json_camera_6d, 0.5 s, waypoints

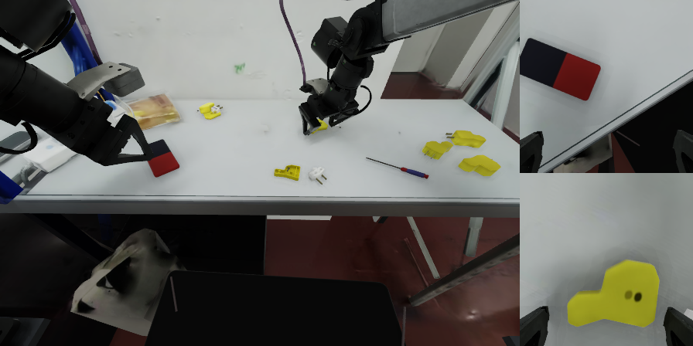R 155 -121 554, -12 46 88, 90 -33 29, 76. L -214 -47 342, 27 31 91, 84 39 -38, 89. Camera 338, -2 -69 -72
{"right": {"position": [0.155, -0.121, 0.554], "rotation": [-0.425, -0.823, 0.377, 0.897, -0.329, 0.294], "gripper": 0.076}, "left": {"position": [-0.214, -0.047, 0.342], "rotation": [0.472, -0.869, 0.151, 0.838, 0.389, -0.382], "gripper": 0.089}}

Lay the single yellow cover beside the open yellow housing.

{"right": {"position": [0.152, -0.125, 0.556], "rotation": [-0.431, -0.827, 0.361, 0.895, -0.339, 0.291], "gripper": 0.077}, "left": {"position": [-0.214, -0.046, 0.342], "rotation": [0.472, -0.869, 0.151, 0.838, 0.388, -0.384], "gripper": 0.089}}
